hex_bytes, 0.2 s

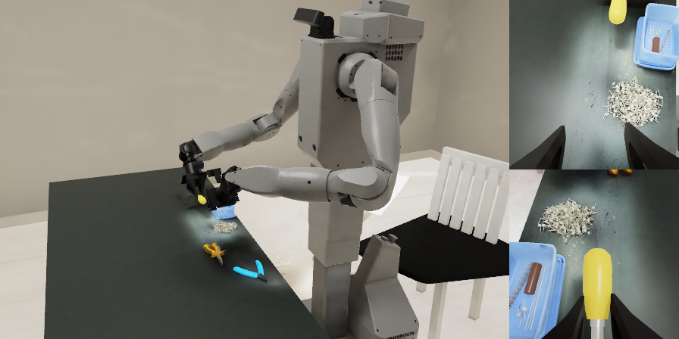R -216 803 1896, 30 61 -73, -92 0 -39, 21. L -139 753 1690, -37 71 60, 86 0 52, 48. Camera 881, 0 34 94, 100 0 0

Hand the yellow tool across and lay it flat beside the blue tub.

7127D06F27B87EE847FFF7C87E777F80080080073A
